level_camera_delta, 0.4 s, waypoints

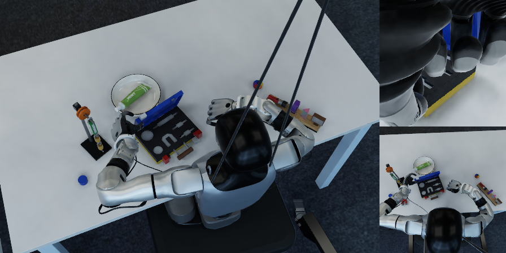R 89 1219 723, -14 91 -40, -98 -7 19, 0, tips -42 85 123, -38 98 123, -32 75 77, -47 78 73, -57 80 60. L -172 1184 722, 64 42 64, -71 2 70, 40, tips 12 71 133, 10 125 131, 14 82 77, 29 84 75, 42 84 66. Camera 1305, 0 86 51, 100 0 0

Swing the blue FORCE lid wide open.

R500500500500500500500t500500500i500500500 L465518540485477476504i500500500
